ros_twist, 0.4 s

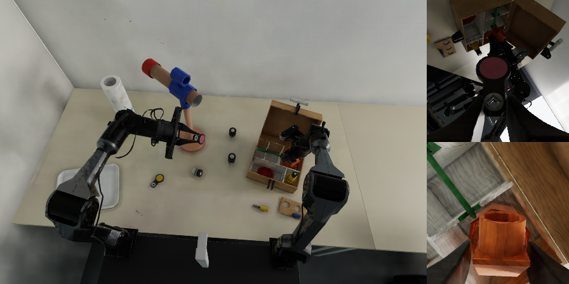R 369 -352 92, 9 6 -99, 58 -82 0, 49. L 299 45 324, 12 -86 -50, 87 -15 47, 19. Camera -97 -41 1021, 48 2 -88, 6 -100 1

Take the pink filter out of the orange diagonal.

right_twist: {linear: {x: -0.006, y: 0.010, z: 0.106}, angular: {x: -0.05, y: -0.01, z: 0.07}}
right_gripper: {position: 0.049}
left_twist: {linear: {x: 0.000, y: 0.000, z: 0.000}, angular: {x: 0.00, y: 0.00, z: 0.00}}
left_gripper: {position: 0.000}
